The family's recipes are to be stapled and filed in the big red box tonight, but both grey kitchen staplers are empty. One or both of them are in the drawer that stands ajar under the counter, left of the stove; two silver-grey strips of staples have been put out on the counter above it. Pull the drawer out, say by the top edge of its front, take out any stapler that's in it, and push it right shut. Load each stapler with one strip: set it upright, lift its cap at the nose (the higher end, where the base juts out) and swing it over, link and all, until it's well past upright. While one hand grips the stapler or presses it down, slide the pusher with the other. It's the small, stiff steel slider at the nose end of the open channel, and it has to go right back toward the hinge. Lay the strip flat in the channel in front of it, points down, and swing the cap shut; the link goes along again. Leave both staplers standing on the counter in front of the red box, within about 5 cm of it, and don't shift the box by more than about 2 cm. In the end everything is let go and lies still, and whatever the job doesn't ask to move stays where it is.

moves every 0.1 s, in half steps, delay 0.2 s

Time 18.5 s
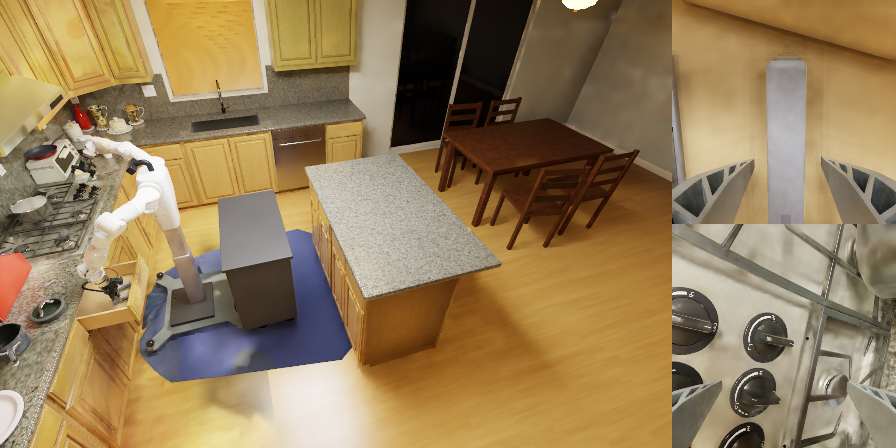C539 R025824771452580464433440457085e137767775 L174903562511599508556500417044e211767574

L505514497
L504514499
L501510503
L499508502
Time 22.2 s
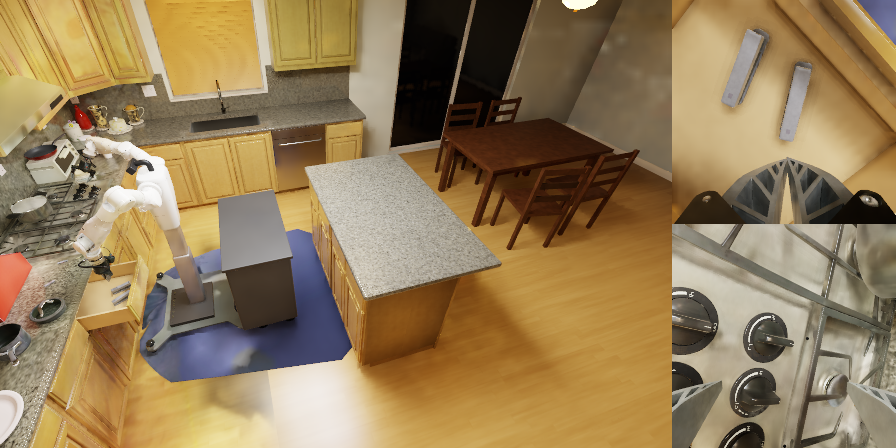C539 R025824771452580464433440457085e137767775 L173864561495600500588504453000e230736586

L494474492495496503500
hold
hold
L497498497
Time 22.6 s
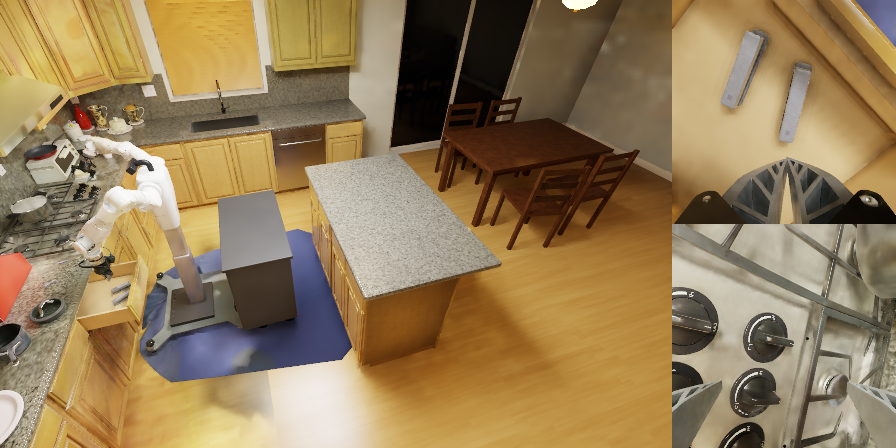C539 R025824771452580464433440457085e137767775 L174863562495600500589504455000e230737585

L497498497
L494528494503506497515
L490558491506512494515
L494568494509514492512
L492568493508514494517
L490568491506514494516
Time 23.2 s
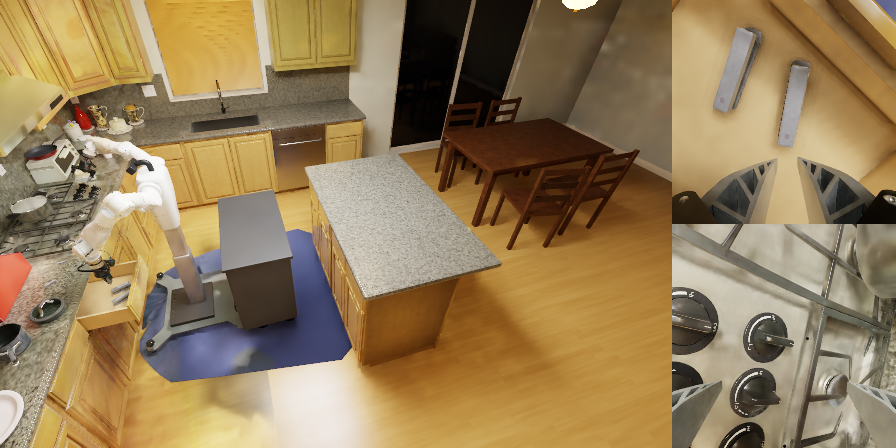C539 R025824771452580464433440457085e137767775 L173872561499600504586502449015e227744581

L491564495506512494508
L492540498505506497500e484544484
L494532498505506497516e485534489
L495534496503506497516
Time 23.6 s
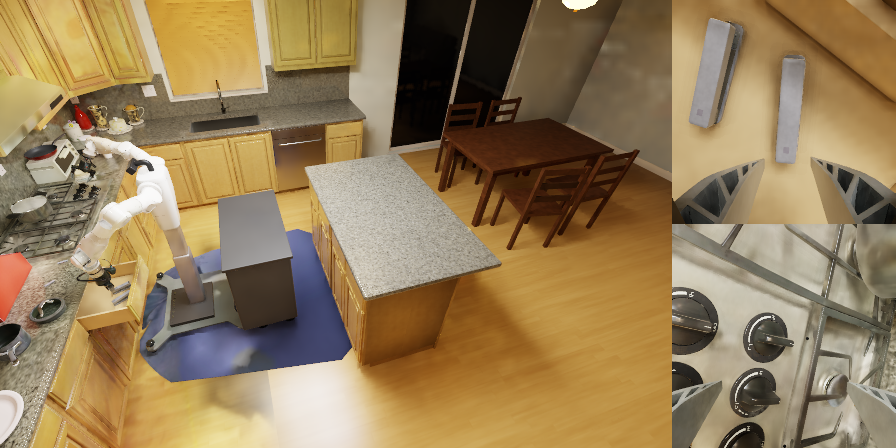C539 R025824771452580464433440457085e137767775 L171883559503600507582501442031e222754576

L495532496503506497508
L497526497503506497500
L497520495
L499518497501504496500
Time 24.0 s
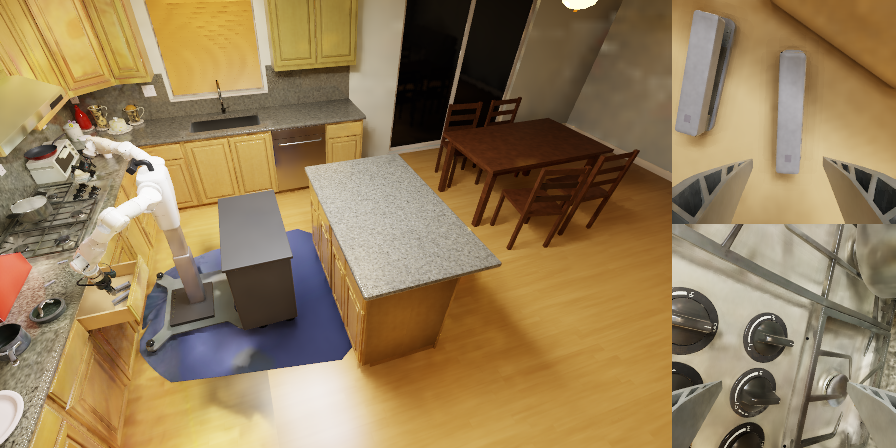C539 R025824771452580464433440457085e137767775 L170889559506599509579501439046e218760575

L499516497
L497514497501504498500
L499514497
L498512499503502499500
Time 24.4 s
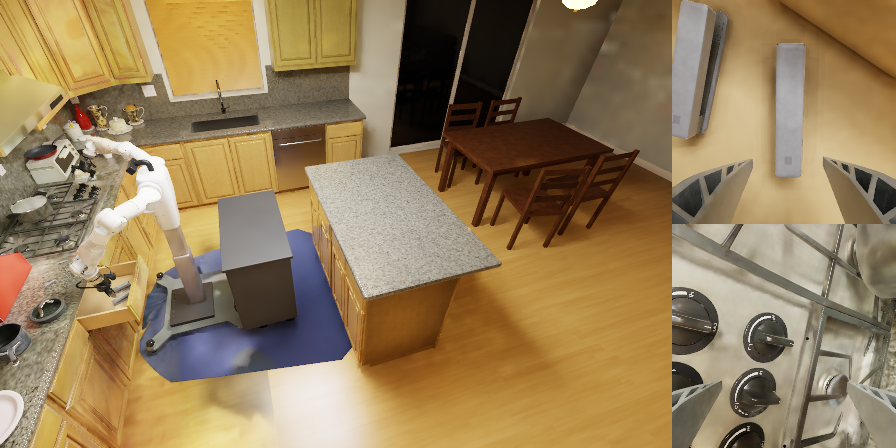C539 R025824771452580464433440457085e137767775 L170893558508599510578500437046e213762575

L500508500
Le489498503
Le491496503
hold
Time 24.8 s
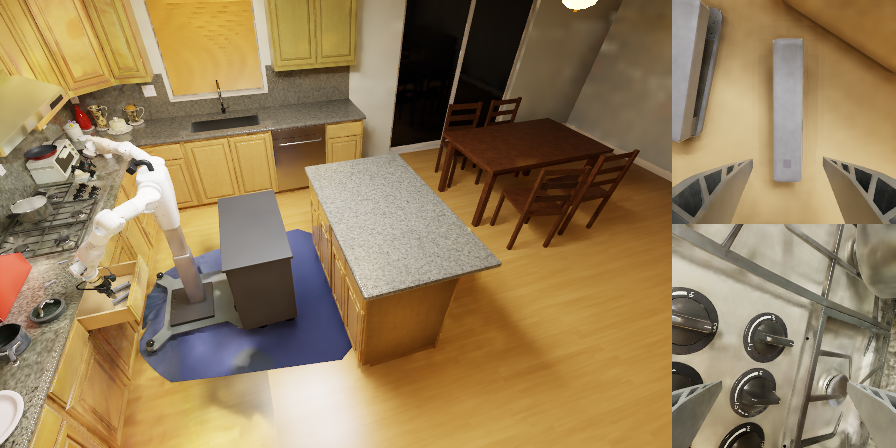C539 R025824771452580464433440457085e137767775 L170894558508599511577500436046e212763575

hold
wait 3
L501504503
L505508506
L508510509
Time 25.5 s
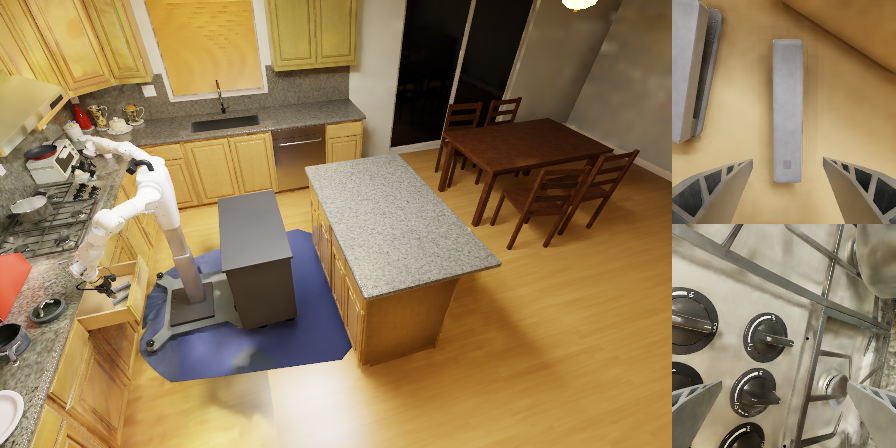C539 R025824771452580464433440457085e137767775 L169894558508599511577500436046e211763575

L511512512
L512512510
L512510510
L510512509
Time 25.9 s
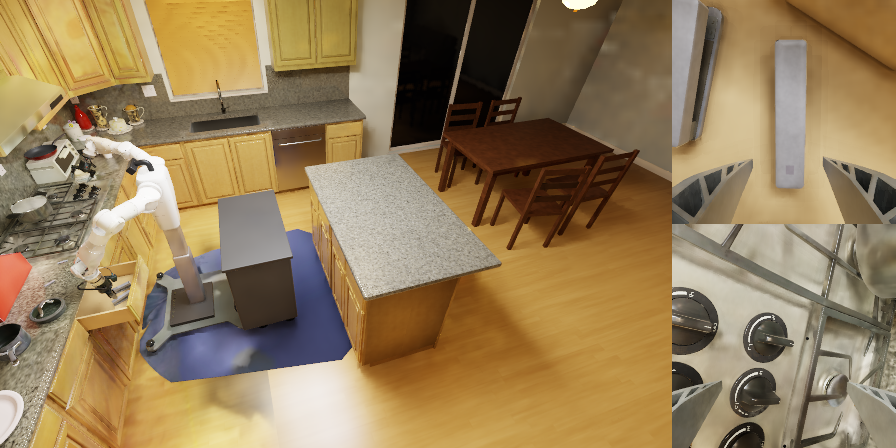C539 R025824771452580464433440457085e137767775 L170896559508599511577501436046e211763575

L512512510e491498501
L510510509
L510510509
L507512511
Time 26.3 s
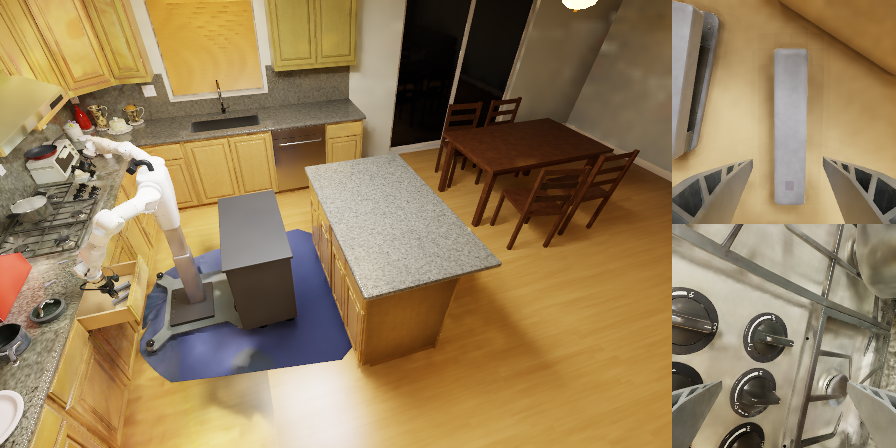C539 R025824771452580464433440457085e137767775 L171898560508599511577501437046e210763575

L509510511
L510510509
L510512509
L511512512
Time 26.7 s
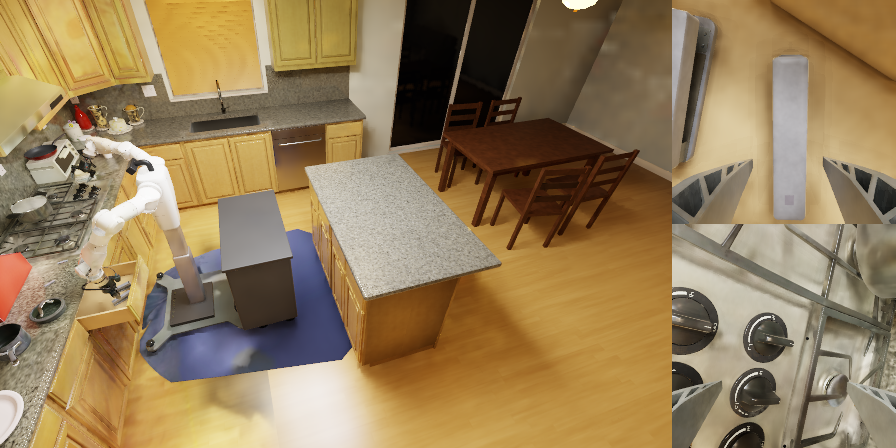C539 R025824771452580464433440457085e137767775 L172900562508599510577500436046e210764575

L510512509
L508514509
L506512508
L503512505
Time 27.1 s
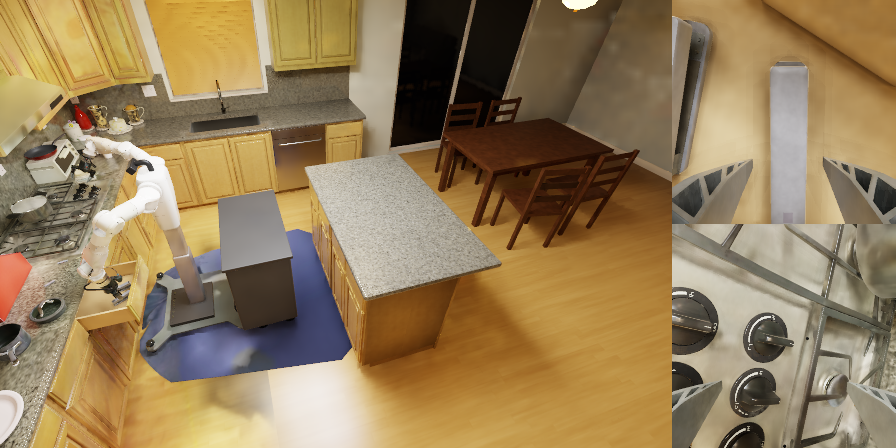C539 R025824771452580464433440457085e137767775 L174902563508599511577500436046e210764575

L501514503
L502512501
L502512501
L502514501
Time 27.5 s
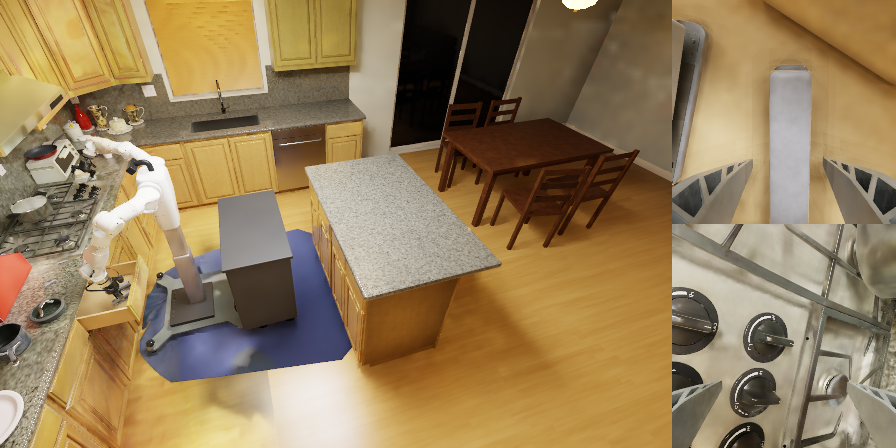C539 R025824771452580464433440457085e137767775 L174904564508599511577501437046e209766575

L502514501
L502510501
L500506500
L500506500
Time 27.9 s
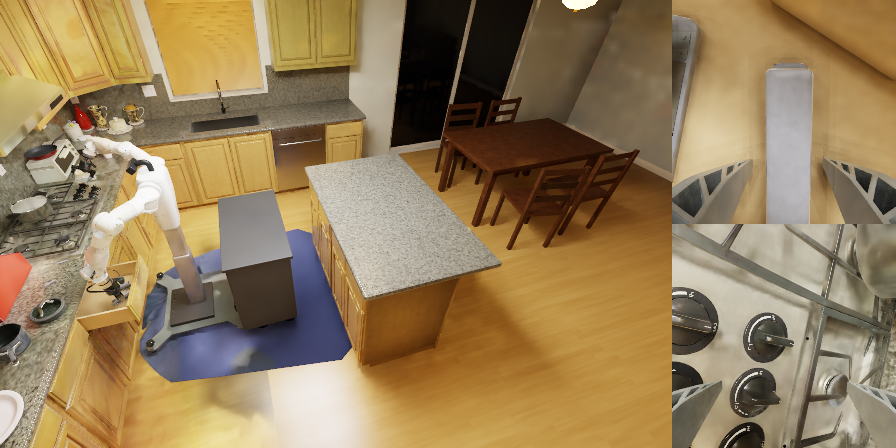C539 R025824771452580464433440457085e137767775 L174906564508599511577501437046e208767575

L500506500
L502506501
L500506500
L500506500
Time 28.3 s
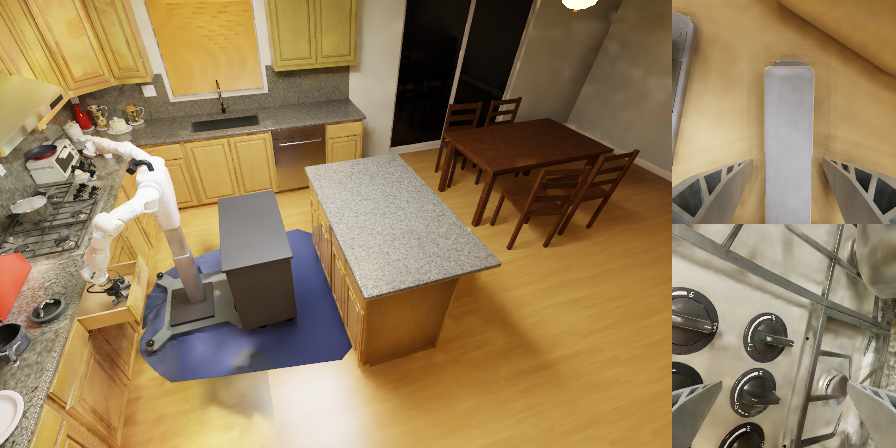C539 R025824771452580464433440457085e137767775 L174907564508599511577500437046e207768575

L500506500
L500500500
L500500500
hold
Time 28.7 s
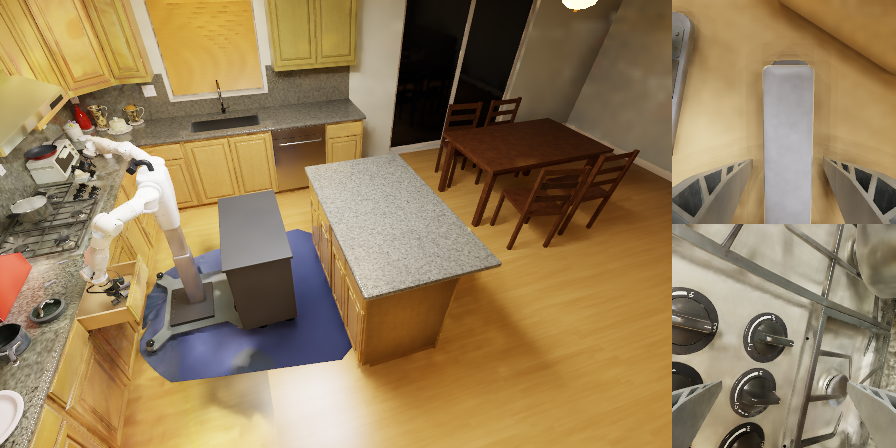C539 R025824771452580464433440457085e137767775 L173908563508599511577501436046e206768575

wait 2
L502498501
L502498501500500500460
L502500501500500500460
L502500501500500500469
L500500500500500500475
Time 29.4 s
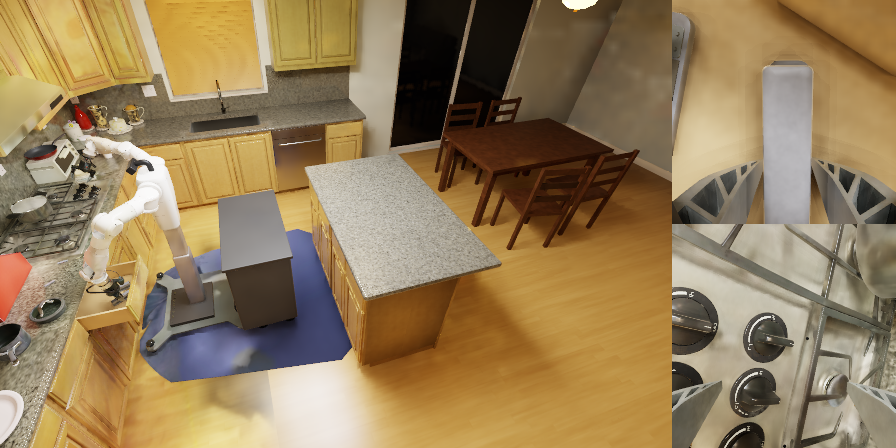C539 R025824771452580464433440457085e137767775 L173908563508599511577501436029e206768575

L502500501500500500474
L500500500500500500474
L500488500
L500476500
L497470501
L497472501
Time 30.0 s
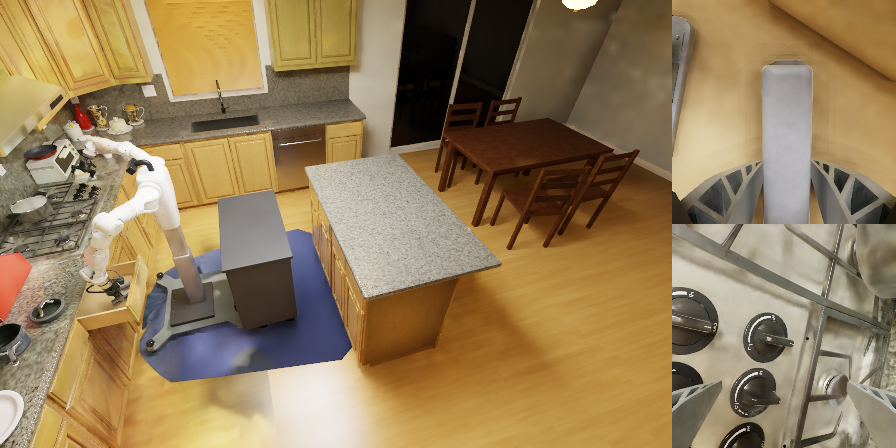C539 R025824771452580464433440457085e137767775 L174906563509599511577500436027e208767575

L497482501
L497494501
hold
hold
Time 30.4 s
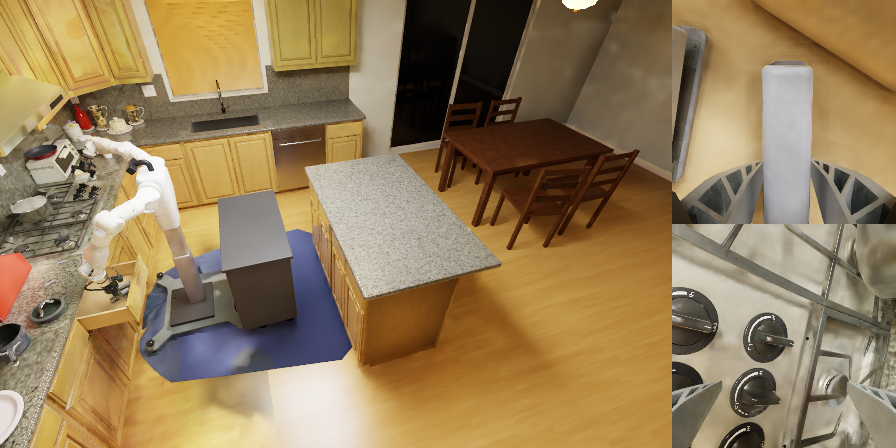C539 R025824771452580464433440457085e137767776 L174902563508599511577500436027e210764575

R528498486499500496500 L498474499499494502490
R553494473499500489500 L498448499499486504490
R566488471495498488500 L496438501498484508490
R567488475495500490500 L496438501498486508490
R567490473497502489500 L496436501498484506490
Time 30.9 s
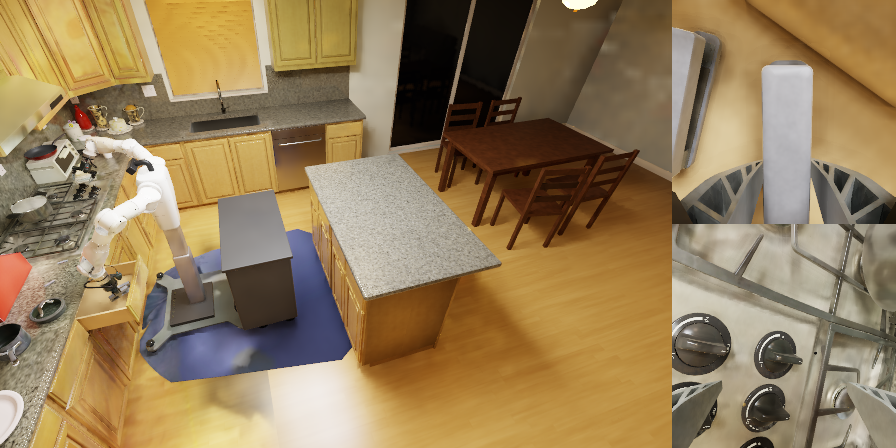C539 R033824766458583463429445457085e143764783 L174894563506599510582501442027e216760575

R565490473497502489500 L494436498498484506490
R564490470495500490500 L496436499498486506490e541462515
R566490471495500488500 L499436497496486505490e538458518
R564490470495500488500 L497438497496484507490
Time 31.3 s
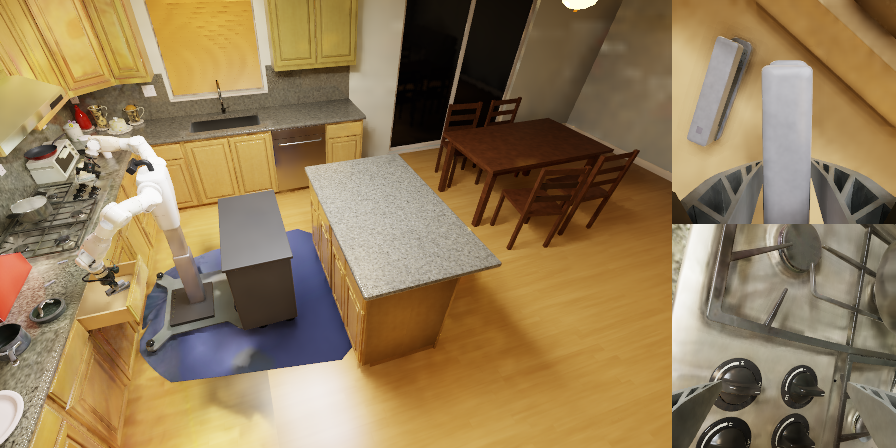C539 R047823760465586462424450458085e151763791 L174881564501600509587504452027e225751578

R563488468495500490500 L497436495496484507490
R565490468495502490500 L499436496496484505490
R563490468495502490500 L499436496494486505490
R563490466495502488500 L499438496494486505490
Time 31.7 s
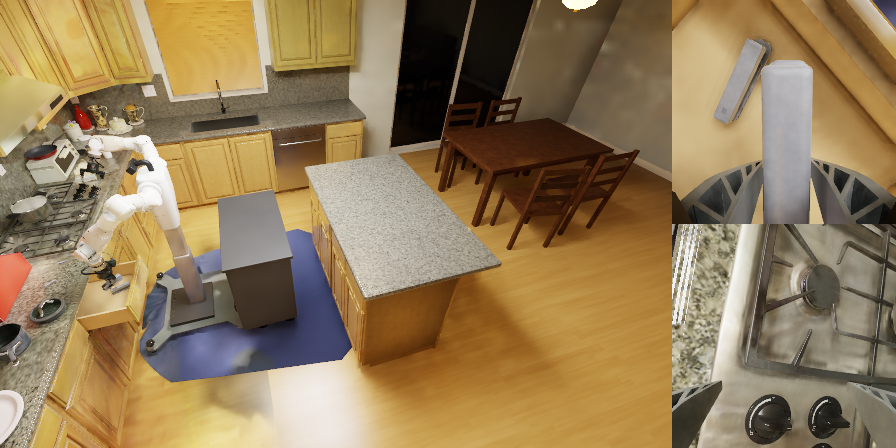C539 R058821754471587461420456460085e157765795 L173871564496600508592506461027e230743582

R564492464494502487500 L497436497496484505490
R560492464493500489500 L497438497495484503490
R556496461494502487500 L484448499496484501490
R554498454494502487500 L471458505497484501490e500486513
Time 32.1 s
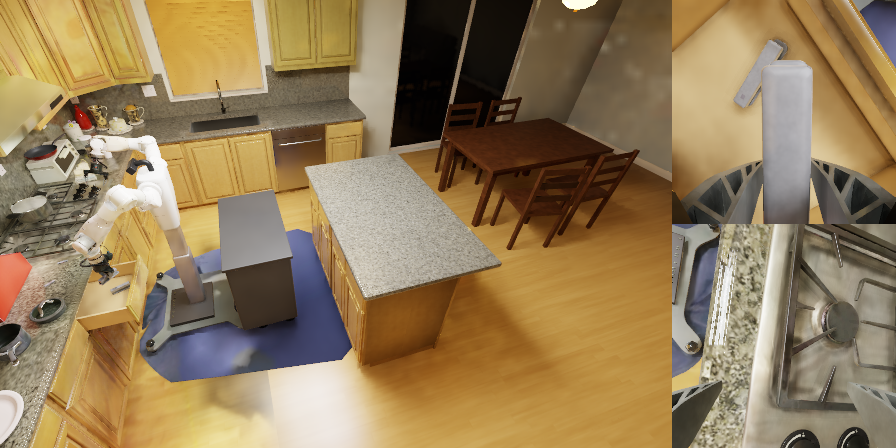C539 R073820746480588458415463463085e162767799 L173857564492600504596508473027e233734588

R550500455493500489500 L468464507499486502490e500492506
R545506451491502489500 L453476515502488501490
R541510444490502486500 L439486514503486497490
R539512443492502487500 L436492517503486497490
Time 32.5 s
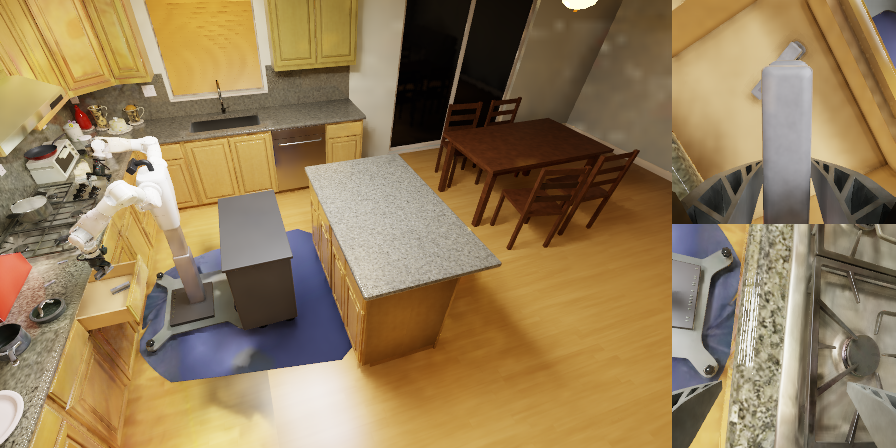C539 R082820738486588454412468466085e164769800 L168851566492600504598508483027e232731591

R537516444492502485500 L433496519503486497490
R536516440490502486500 L430498522506486495490
R535518438490502486500 L426500521506488495490
R523512461495500490500e495488496 L453500510501494498490e465516491
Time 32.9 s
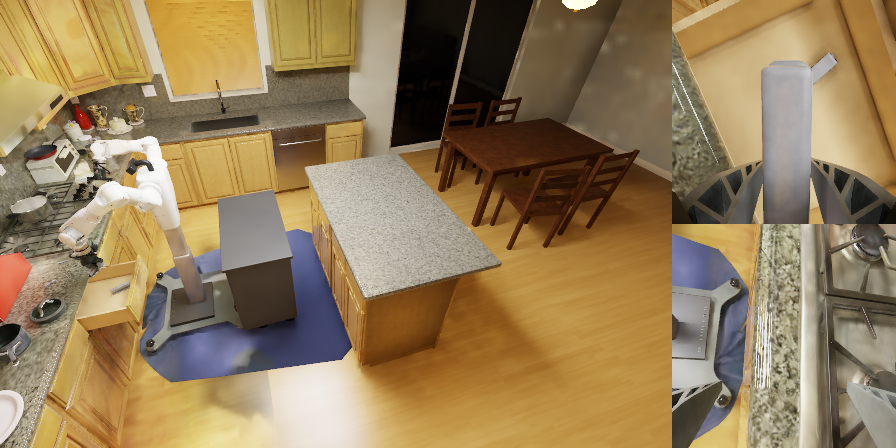C539 R089822726493585448408474470085e163769800 L156849570495600507600506495027e222732589

R522512463497502491500 L454500513503492499490e466516494
R523504447490504491500 L439500520505486497490
R533512437489502488500 L426500523505486497490
R524514466494502492500 L454500513503492497490
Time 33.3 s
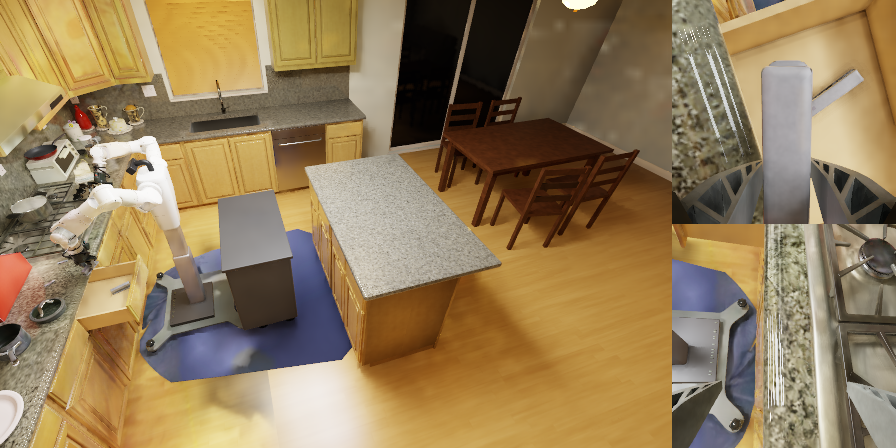C539 R095824716499582443405480474085e162768799 L145850574497599509600503503027e212735588

R525512462494502492500 L457504509503494499490
R530514446489504488500 L445508514503490499490
R536520438490504486500 L435508521505490497490
R536520438490504486500 L446516518503494499490e453530502
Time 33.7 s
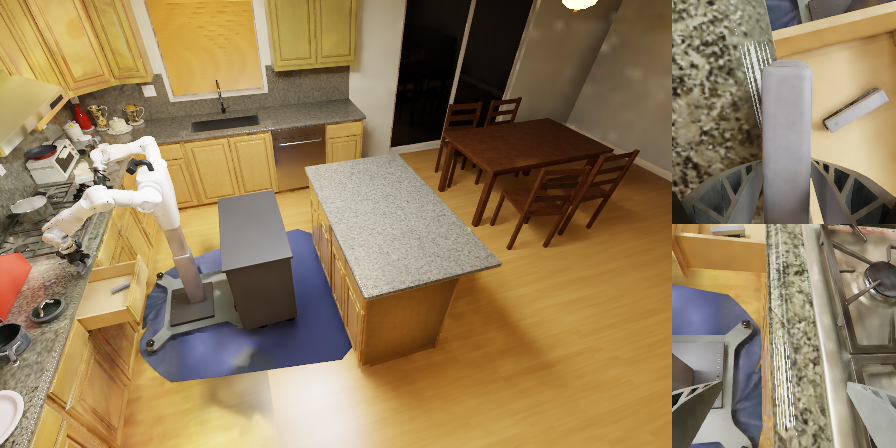C539 R101826705503577436403486478085e161767798 L133851577498599513599501512027e201738589

R539518437488504486500 L454526513e462528501
R538520441488506486500 L460528514
R538520441490506486500 L474520509
R538520439489504488500 L489512503
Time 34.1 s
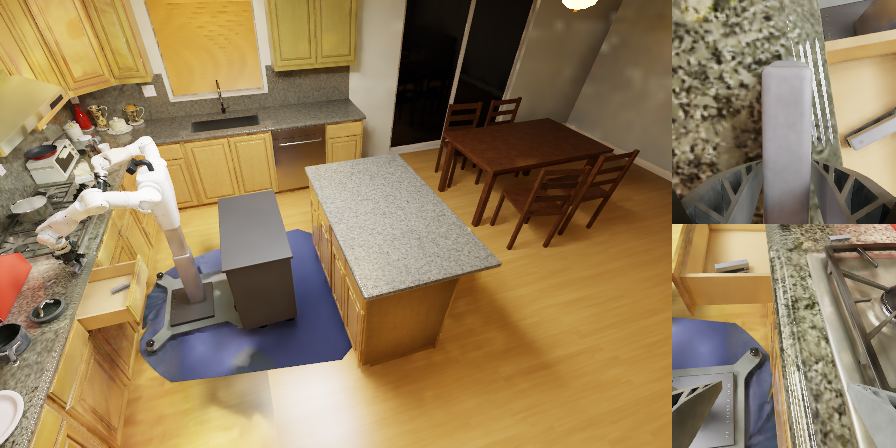C539 R106829693507571430402492483085e159768797 L125855580498599514599500515027e193742590

R538518439487504488500 L496508499
R526514464492502491500 L496504499
R512508489 L496500499500500500516
L496500499500500500516
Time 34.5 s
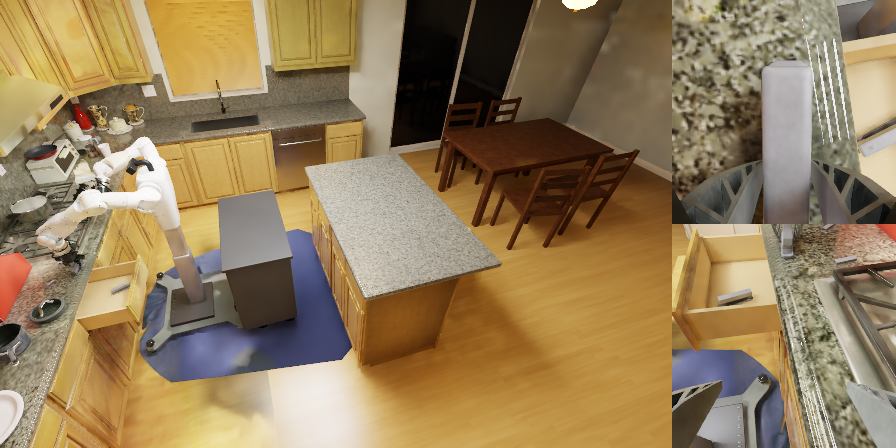C539 R113832681509564424401500487085e156768795 L123857581498599514599500515027e190744591

L496498501500502500514
hold
hold
hold
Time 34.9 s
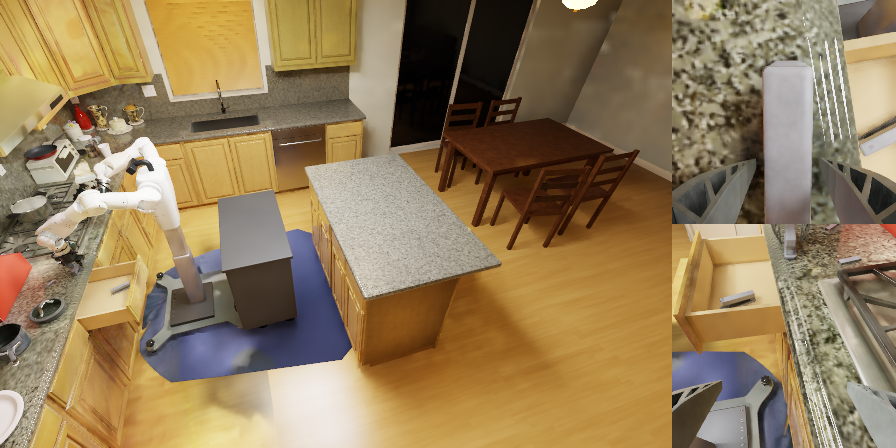C539 R113833681510564424401500487085e156768795 L123857581498599514599500514042e190744591

hold
L500478500
L500460500
L496456499
L498474499
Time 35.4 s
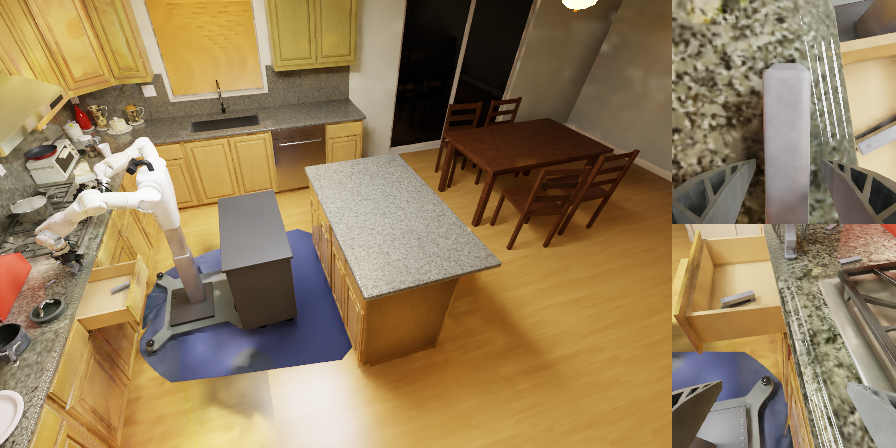C539 R114833681510564424401500487085e156768795 L123854581499599514599499514042e190743591

L498478499
L498476499
L498476499
L498480499
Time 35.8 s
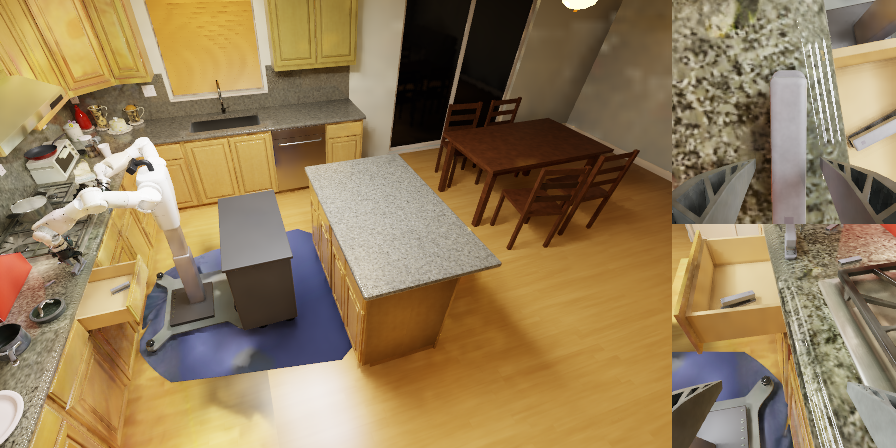C539 R114833681510564424401500487085e156768795 L123849581499599514599499514042e192741592

L498484499
L498484499
L498484499
L497484501e510498495
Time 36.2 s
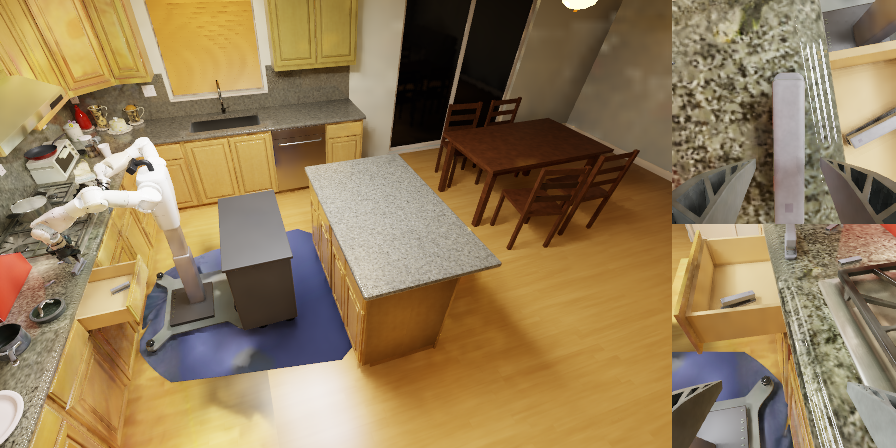C539 R114833681510564424401500487085e156768795 L123846581499599514599499514042e193740592

L497488501e510500495
L498494499
hold
hold
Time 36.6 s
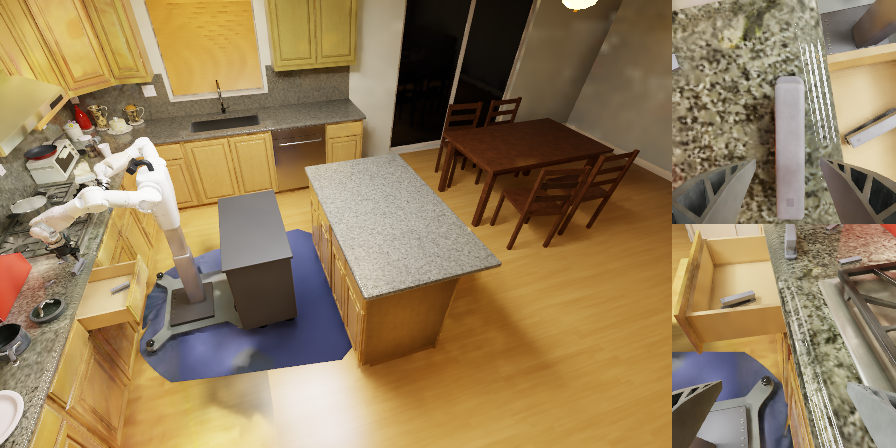C539 R114833681510564424401500487085e156768795 L122844581499599514599499513042e194739592

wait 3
L495496528
L492494558
L487492580
L492496550
L498500518500544506500
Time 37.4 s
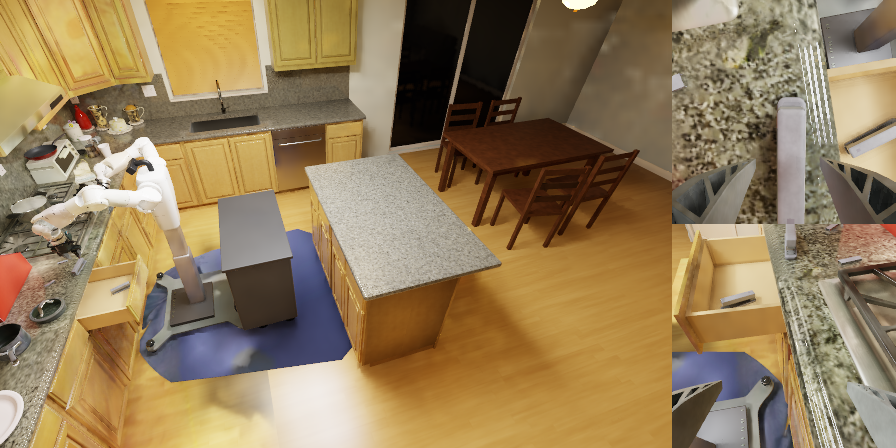C539 R114833681510564424401500487085e156768795 L121843590498599514599500515042e194738593

L501502503498586512500
L501502503498598514500
L501502503500598515500e515526471
L501502503500598515500e518538464
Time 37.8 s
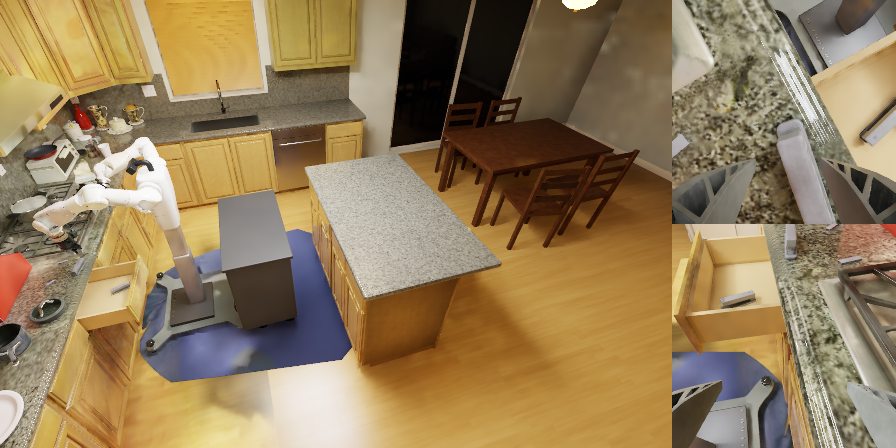C539 R114833681510564424401500487085e156768795 L121842592498599513593507464042e195739592

L496502505500598515500
R508512473496502499487 L498502508496582513500
R508512473496502499487 L498502508502542507500
R520520464494502498493 L501504515492530512500e537562455
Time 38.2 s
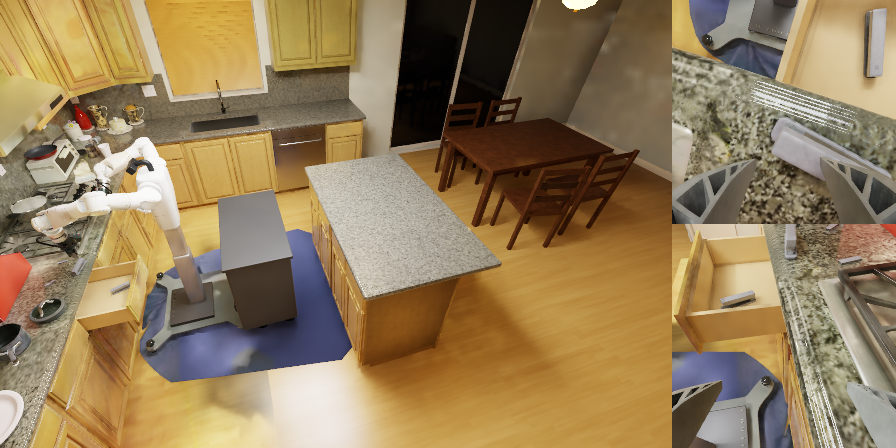C539 R113833679508563423401499489079e155768795 L121842591497599511547511412042e198745586

R508510473 L495514530495528509500e509512490
R511508491 L490510537507512504500
L503504503
L504502495
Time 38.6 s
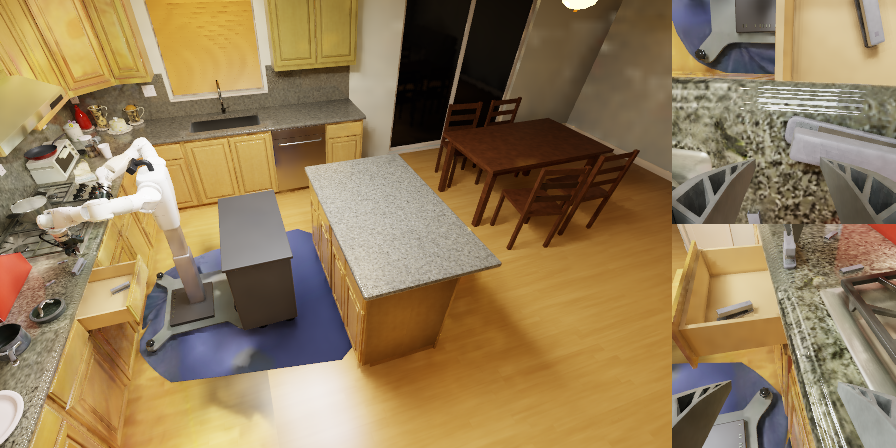C539 R116835674508561421401500489073e154768793 L120844595493599511533513407042e201749582

hold
hold
Le502508494
Le502508494
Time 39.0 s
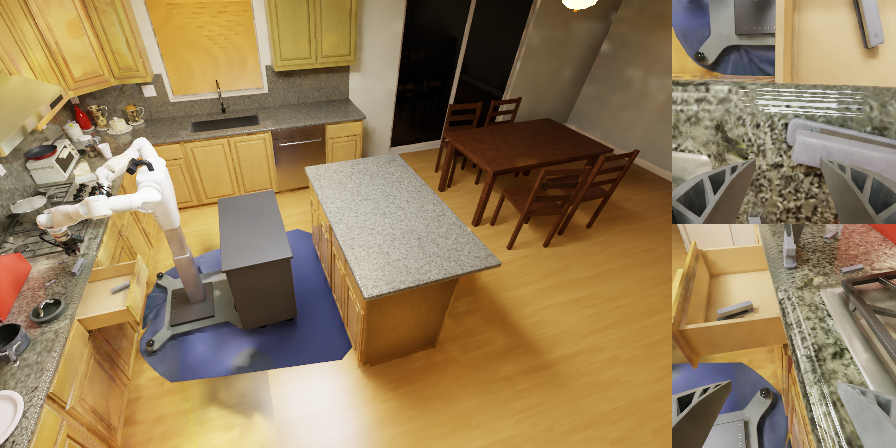C539 R116835674508561421401500489073e154768793 L120844595494599511533512406042e199746584

Le504508495
R500500500502500501477 L502498494490506505500
R500500500500500500477 L504496487479512512500
R501498498500500500487 L506494489479516514500
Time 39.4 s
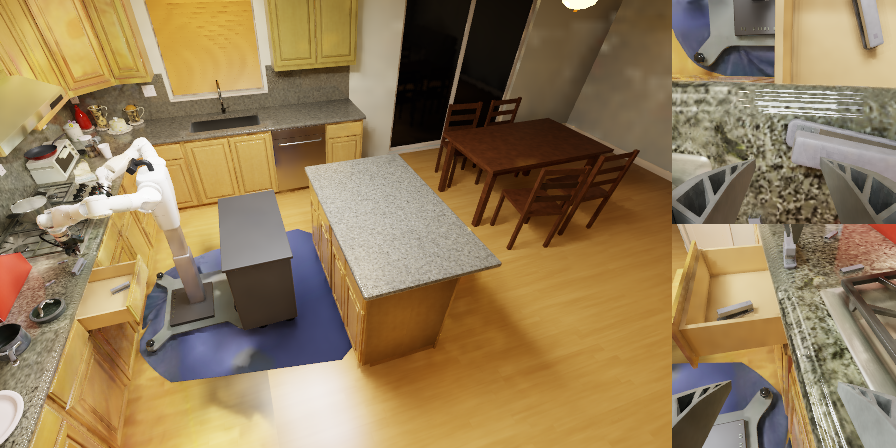C539 R116835674508561421401500490068e154768793 L120844594493599509532511406042e200746584

L505492491479516514500
R507510473496502501500 L503494499484536510500
R515520446490504499500 L503498505489556501500
R529532436490502497500 L500502506492560498500e486450531
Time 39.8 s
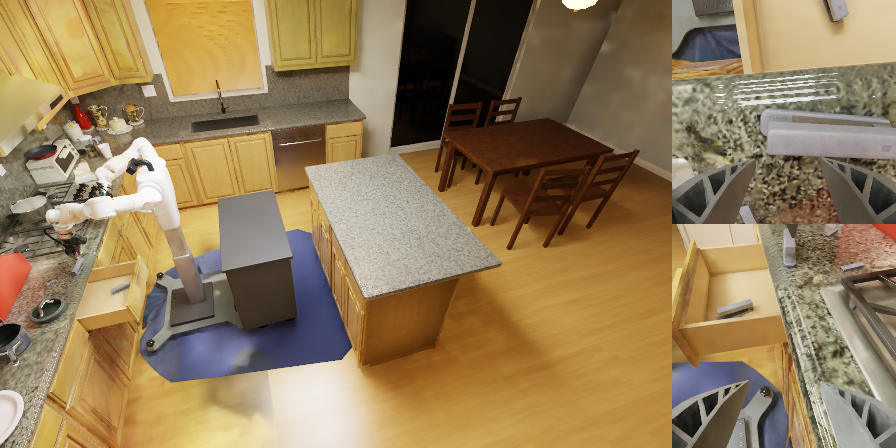C539 R115835672506560420400499491050e152768792 L121842591484598494514496401042e206745583

R523524461 L505502497493538496500e485450533
R523522459497500497500 L507500492489542494500e493476517
R518524443492504498500 L504500495489556496500
R528532433490502497500 L502500501490562497500
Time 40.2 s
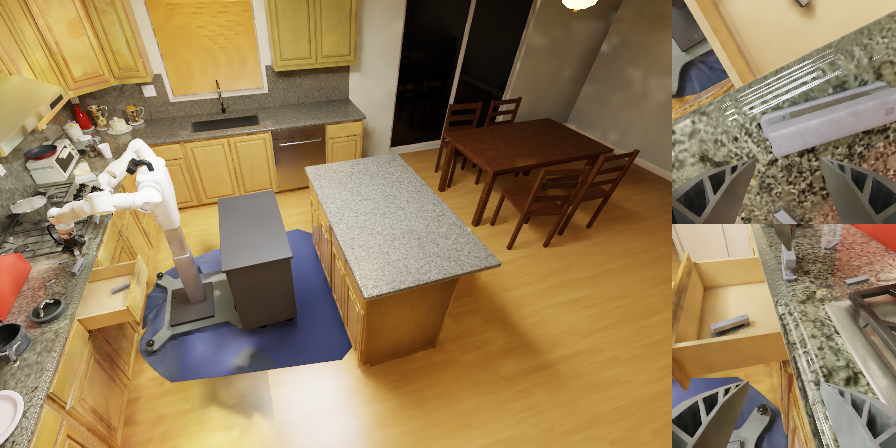C539 R118839662505555416400499494050e147769788 L121843592483598494478491403042e205741586

R522522459 L501502503495538496500e489474522
R514518456 L504502501493538496500e482458536
R500516439500498500500 L503500497489554496500
R507520427498494499500 L506502494487562494500
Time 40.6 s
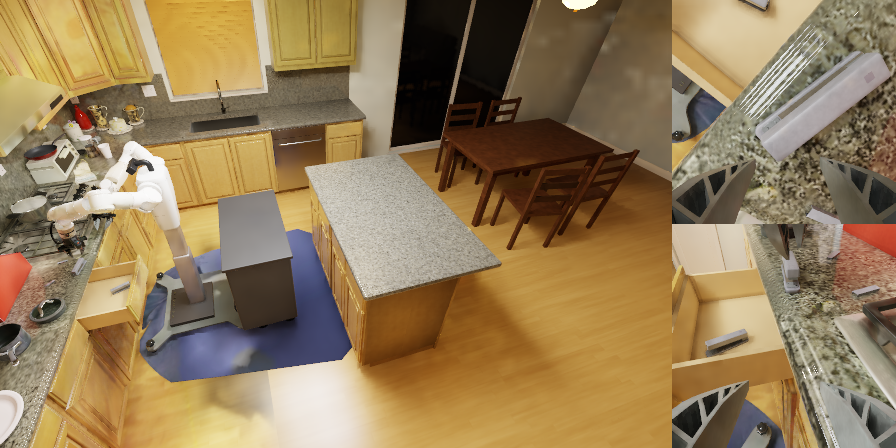C539 R120843651504551414400500496050e141770781 L120842592483598495445486418042e204738588

R508516454 L505502497493536496500
R506516454 L504500495492536498500
R499514439500496500500 L503500499490554497500
R503516425500492500500 L504502499489560494500
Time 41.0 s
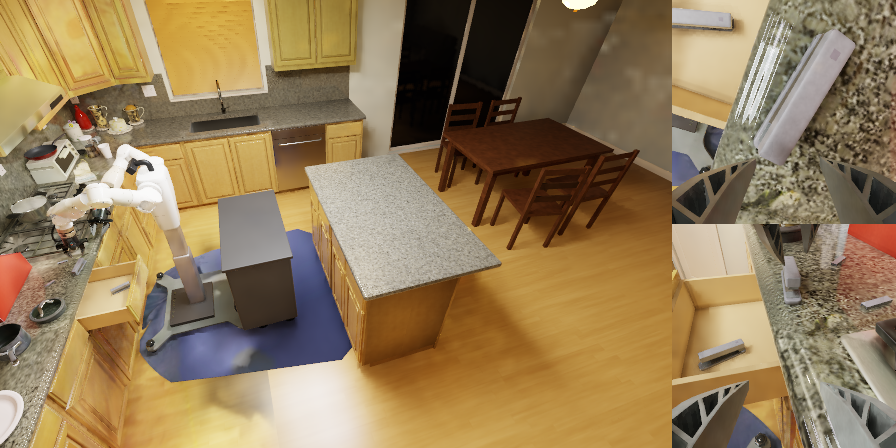C539 R120846640505550414400500494050e134772771 L120843592483598495419483443042e202734592

R505514451503494499500 L504502499493536496500
R505514451 L505502497499518491500
R499514439500496500500 L504500501504516487500
R503516432500494500500 L501502498504514487500
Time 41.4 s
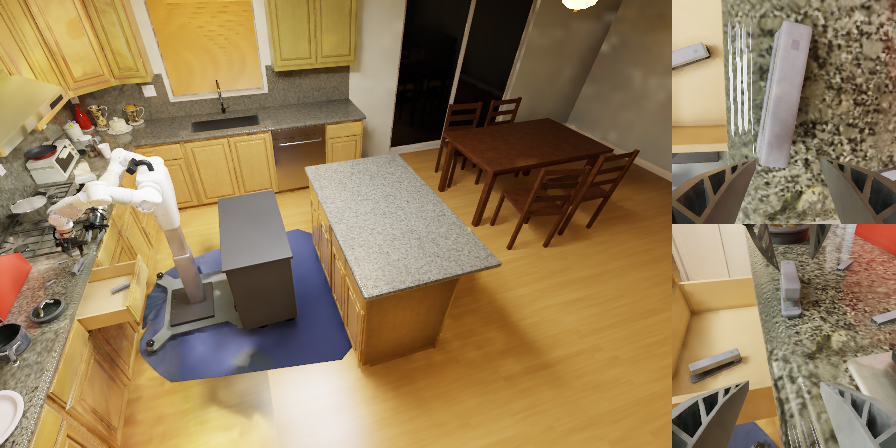C539 R119848629508550414400500491050e129773760 L121843592485599495406484470042e200733594

R507514452500494500500 L499502497501510490500
R506512460 L500502500501508492500
R501510463503496499500 L501502503501510492500
R503508463 L502502501501508492500
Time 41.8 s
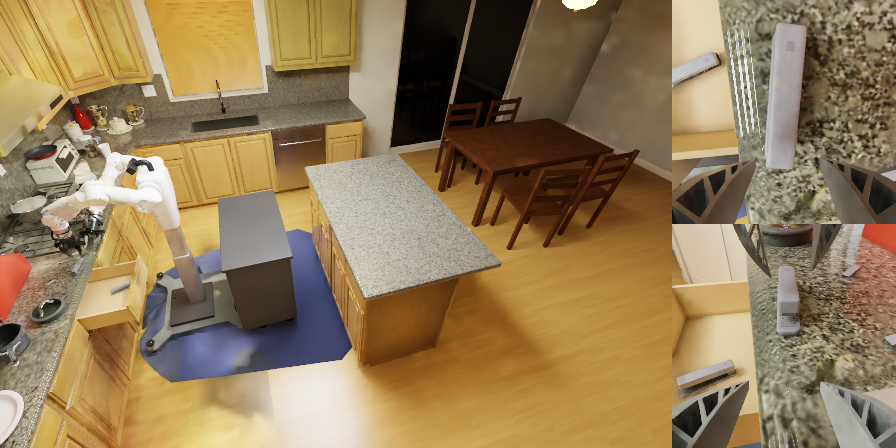C539 R119850618510550414401499488050e126776750 L121843592493600498403492478042e195734596

R501508469 L502502501502506494500
R503508476 L500502500501506496500
R502506482500498500500 L502502501501504496500
R503506484 L501500503501504496500
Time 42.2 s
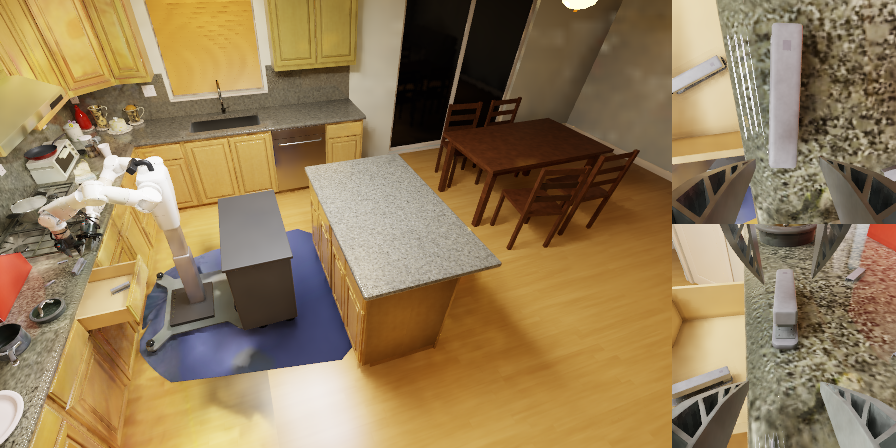C539 R119851613511550414401500487050e125777744 L121843592496600499402496482042e193734597

R502506486 L501500503501504496500
R502504486 L501502503499504496500
R500504487 L502502501499504496500
R501504490500498500500
